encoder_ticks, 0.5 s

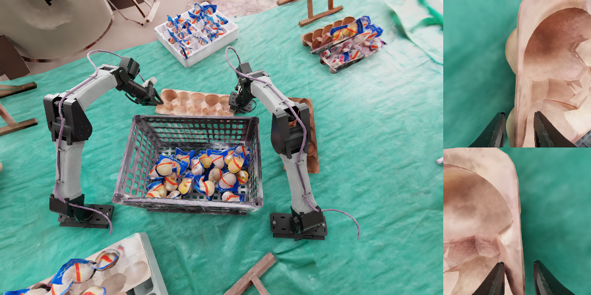R joints 22 145 126 -59 -18 30, 477 -152 38, 6 36 -93, -11 -93 -36, 23. L joints -12 148 127 -58 32 -13, 507 202 43, 6 -56 -83, -5 -83 56, 22. Camera -21 -138 788, 38 4 -92, 5 -100 -2
2296,3701,3480,1375,1842,2394,23,1915,3727,3495,1386,2415,1897,22

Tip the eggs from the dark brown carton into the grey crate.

2267,3609,3525,1238,1845,2362,23,1970,3644,3522,1260,2420,1961,23
